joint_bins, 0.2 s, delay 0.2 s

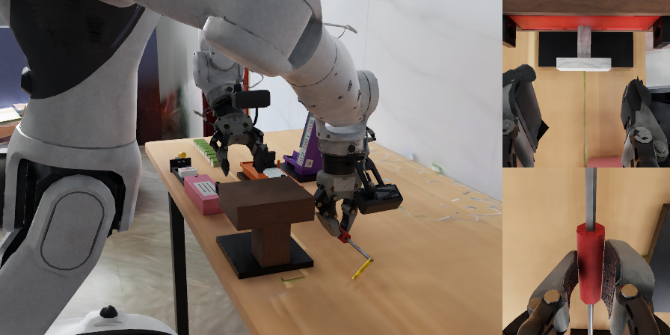R joints -17 -30 -6 -99 137 39 -59, 361 -301 48, 2 -5 -100, -100 0 -2, 18. L joints -23 -99 55 -106 -13 9 17, 240 -140 130, -1 -72 -69, -100 2 -1, 61. Camera -75 -1043 442, 33 89 -31, 94 -34 0

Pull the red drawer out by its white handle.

128 128 128 128 128 128 128 10 135 132 123 131 135 130 120 132
